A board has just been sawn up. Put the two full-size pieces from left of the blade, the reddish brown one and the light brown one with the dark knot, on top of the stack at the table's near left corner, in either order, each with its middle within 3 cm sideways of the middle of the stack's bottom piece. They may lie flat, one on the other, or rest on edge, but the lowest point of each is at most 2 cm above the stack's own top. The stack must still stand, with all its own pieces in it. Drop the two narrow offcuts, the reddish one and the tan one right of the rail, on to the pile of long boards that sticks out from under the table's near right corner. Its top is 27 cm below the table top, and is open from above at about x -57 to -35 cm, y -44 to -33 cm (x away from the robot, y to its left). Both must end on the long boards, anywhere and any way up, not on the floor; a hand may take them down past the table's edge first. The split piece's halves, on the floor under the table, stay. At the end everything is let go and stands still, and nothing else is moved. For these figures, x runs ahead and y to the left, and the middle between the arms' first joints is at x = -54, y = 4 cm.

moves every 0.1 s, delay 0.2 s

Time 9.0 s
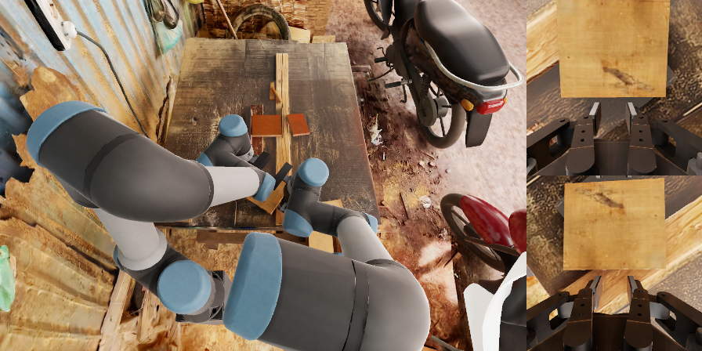C562 R521730347483598512558500582030 L492733367517598488442500418029

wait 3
R498500501 L502499500
R497500502 L503499499
R496500503 L504499498
R496499503 L504499498
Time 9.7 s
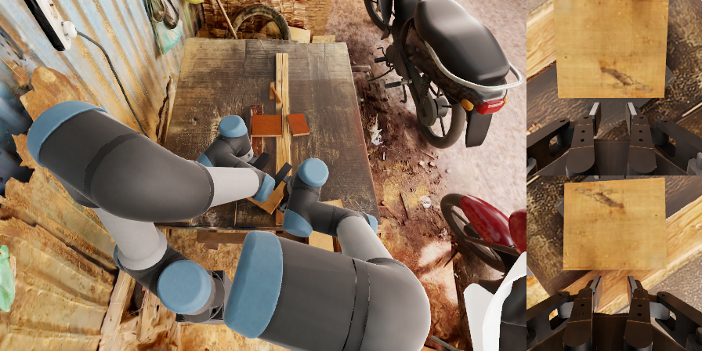C562 R521731347483598512558500582030 L492733367517598488442500418029

R497499504 L504499498
R497498504 L504499498
R498498504 L503499499
R498498504 L503498499
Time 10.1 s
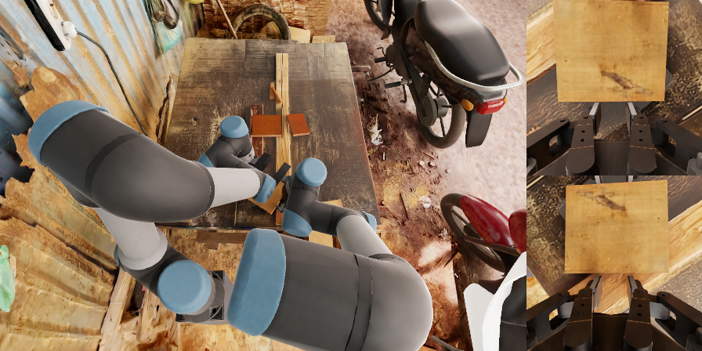C562 R520731347483598512558500582030 L493734366517598487442499418029

R499498504 L503498499
R499497504 L503498499
R498494504 L504495499
R498491504 L504492499
